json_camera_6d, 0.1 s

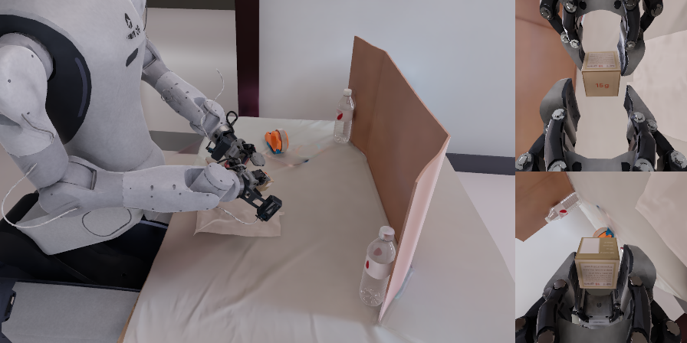R 15 36 1129, 54 0 84, -61 69 39, 45. L -7 2 1149, 63 72 -29, -61 69 38, 54. Camera 827, 0 -82 -57
{"right": {"position": [0.015, 0.036, 1.129], "rotation": [0.584, 0.722, -0.372, -0.610, 0.692, 0.387], "gripper": 0.045}, "left": {"position": [-0.007, 0.002, 1.149], "rotation": [-0.479, 0.063, -0.876, -0.613, 0.690, 0.385], "gripper": 0.054}}

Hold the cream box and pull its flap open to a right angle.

{"right": {"position": [0.015, 0.036, 1.129], "rotation": [0.582, 0.723, -0.371, -0.611, 0.690, 0.387], "gripper": 0.040}, "left": {"position": [-0.005, 0.007, 1.147], "rotation": [-0.479, 0.063, -0.876, -0.614, 0.689, 0.385], "gripper": 0.053}}
